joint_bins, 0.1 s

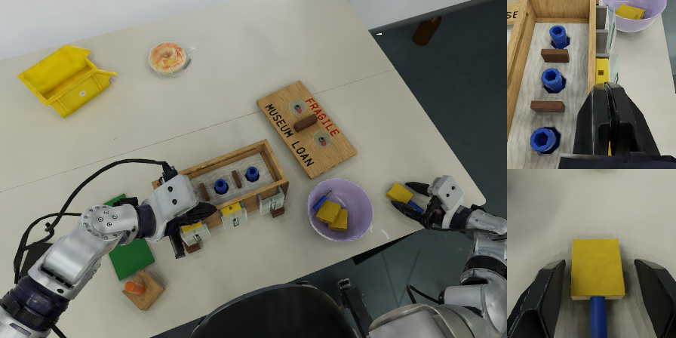R joints 0 -51 -20 55 30 -22 73, 208 -383 13, 78 39 -49, 44 -90 0, 53. L joints -77 72 -65 -17 -67 27 -40, 270 20 150, 5 -82 -57, -100 -6 0, 0. Camera 82 8 688, 40 -14 -91, -34 -94 0

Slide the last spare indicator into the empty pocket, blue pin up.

126 128 128 131 128 127 130 42 128 128 128 128 128 128 128 0
